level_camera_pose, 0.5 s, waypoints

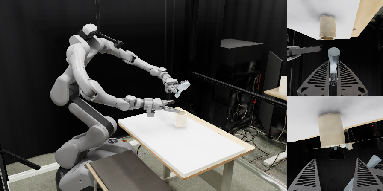R 229 721 1748, 97 16 21, -19 -13 97, 119. L 261 663 1889, 31 17 -93, 95 0 32, 23. Camera 880, 0 34 94, 100 0 0
R557680687597516521481487597119 L565666722531517407595500532023

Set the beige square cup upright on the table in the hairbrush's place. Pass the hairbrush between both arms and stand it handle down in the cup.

R557664686593519531478460589120 L565665716531517406595500531000
